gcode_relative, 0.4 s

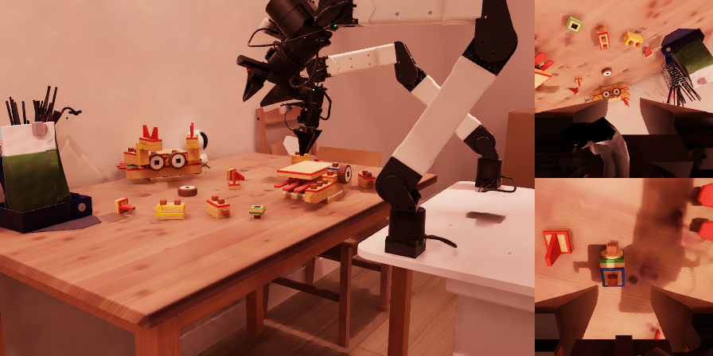R 494 -177 90, 15 6 -99, -28 96 1, 53. L 310 319 272, 76 -12 -64, 38 88 29, 40. Camera -296 1139 334, 56 -80 -21, -82 -58 0

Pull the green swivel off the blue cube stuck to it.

T1 G91 G1 X7.2 Y-4.6 Z-14.4 A0.0 B-0.4 C0.2 S53.3
T2 G91 G1 X0.0 Y0.0 Z0.0 A0.0 B0.0 C0.0 S40.3
